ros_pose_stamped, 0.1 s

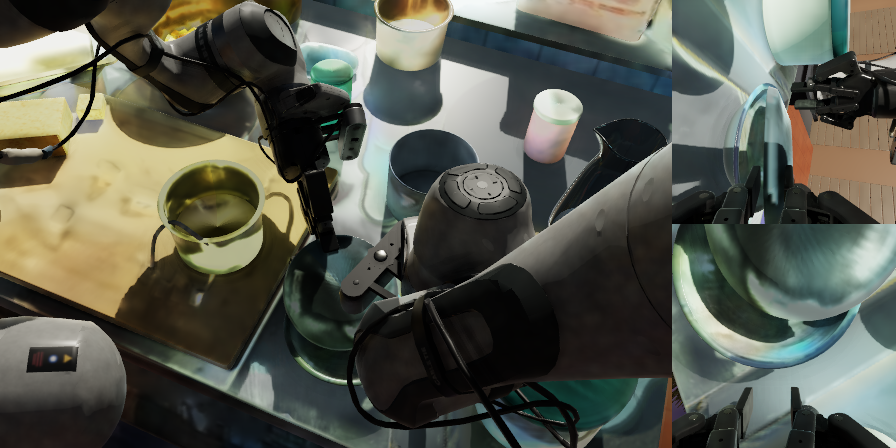R 308 17 61, 2 4 -100, 96 -28 1, 35. L 410 183 87, -71 -62 -33, -27 -19 94, 24. Camera -57 -21 811, 56 23 -80, 39 -92 1
right_pose: {position: {x: 0.3079, y: 0.0165, z: 0.0605}, orientation: {x: -0.798, y: -0.602, z: -0.022, w: 0.011}}
right_gripper: {position: 0.0354}
left_pose: {position: {x: 0.4100, y: 0.1827, z: 0.0869}, orientation: {x: 0.736, y: -0.350, z: -0.233, w: 0.531}}
left_gripper: {position: 0.0237}

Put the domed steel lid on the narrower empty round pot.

right_pose: {position: {x: 0.3079, y: 0.0166, z: 0.0603}, orientation: {x: -0.799, y: -0.601, z: -0.022, w: 0.011}}
right_gripper: {position: 0.0359}
left_pose: {position: {x: 0.4047, y: 0.1786, z: 0.1033}, orientation: {x: 0.726, y: -0.348, z: -0.238, w: 0.543}}
left_gripper: {position: 0.0001}
